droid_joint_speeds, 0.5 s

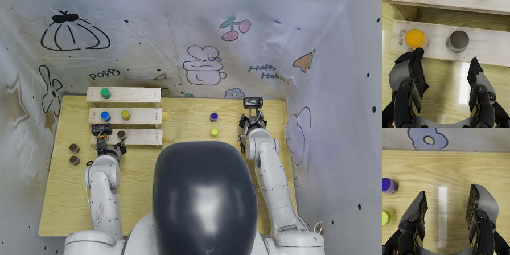R joints -76 -74 78 -102 -78 15 54, 524 -236 110, 76 -1 -64, 0 -100 1, 55. L joints 96 -92 -98 -120 87 -3 -60, 415 300 118, 70 6 -71, 9 -100 0, 55. Camera 28 10 1288, 36 -1 -93, -1 -100 0

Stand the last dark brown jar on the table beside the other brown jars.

[0.00, 0.00, 0.00, 0.00, 0.00, 0.00, 0.00, 0.55, -0.04, -0.03, 0.08, 0.01, 0.07, 0.05, -0.02, 0.54]
